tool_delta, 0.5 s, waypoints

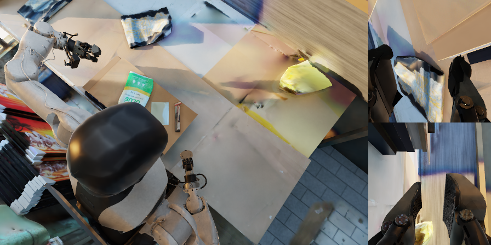R 8 1081 152, -18 1 98, -1 -100 1, 21. L -451 1001 641, 83 55 -12, -56 80 -21, 48. Camera 1198, 0 96 27, 100 0 0

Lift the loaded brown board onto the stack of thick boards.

done
